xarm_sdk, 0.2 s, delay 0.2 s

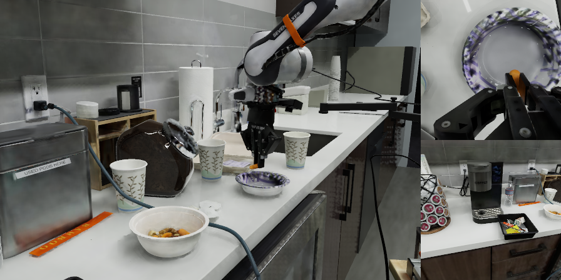R 429 -412 83, 1 1 -100, -76 65 -1, 11. Camera 380 620 372, 17 -96 -21, -98 -18 0
arm.set_servo_cartesian([429.4, -412.0, 82.5, -179.6, 0.9, -130.6])
arm.set_gripper_position(106)

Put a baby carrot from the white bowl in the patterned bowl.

arm.set_servo_cartesian([425.8, -427.0, 74.3, -180.2, 0.0, -133.4])
arm.set_gripper_position(4)
